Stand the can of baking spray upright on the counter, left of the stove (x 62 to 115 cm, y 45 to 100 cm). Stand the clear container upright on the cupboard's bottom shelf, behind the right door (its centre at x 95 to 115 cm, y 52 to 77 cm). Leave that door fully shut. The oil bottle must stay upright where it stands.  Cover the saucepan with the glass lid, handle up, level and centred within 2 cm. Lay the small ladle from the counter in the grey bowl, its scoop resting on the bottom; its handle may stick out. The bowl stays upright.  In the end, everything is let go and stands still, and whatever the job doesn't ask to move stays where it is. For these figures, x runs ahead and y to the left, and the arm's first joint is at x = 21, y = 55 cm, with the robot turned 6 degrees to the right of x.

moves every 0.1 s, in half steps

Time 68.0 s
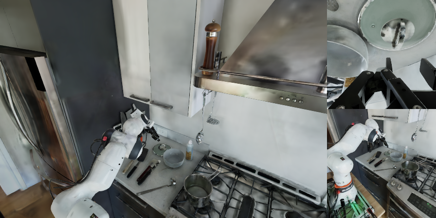C526 R487716536555583508486500599048e443632414

R506498496
R504498496
R500498496
hold
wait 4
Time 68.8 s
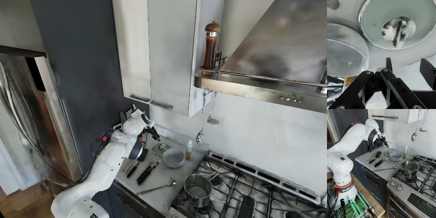C526 R487715536555583507486501599048e443632414

hold
R498500496
R498502496
R498502498
hold
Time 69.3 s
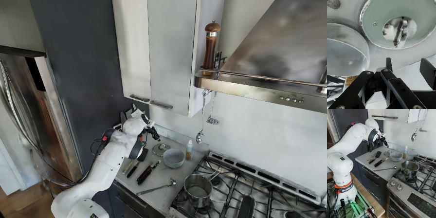C526 R488715535555583507486501599048e444632414

hold
hold
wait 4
R506518504
R514534505
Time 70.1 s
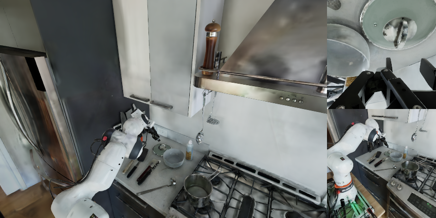C526 R487716535555583507486501599048e444632414

R527560508
R535578514
R535574518
R536570522
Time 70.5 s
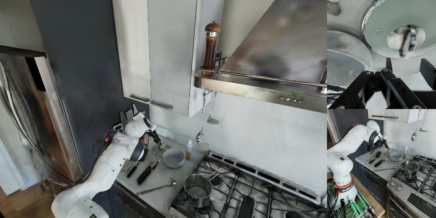C526 R490725533553585506486502599048e445635414

R532558526
R530548528506500496500
R528538528504500494500
R526532528504498494500
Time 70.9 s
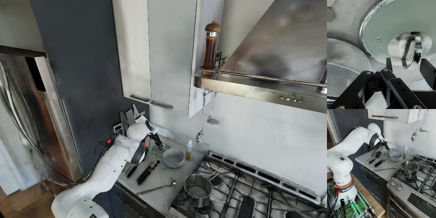C526 R493731533552585505487502599048e446640415

R522528528504498494500
R520526529503496492500
R520526527503496492500
R520526527501496492500
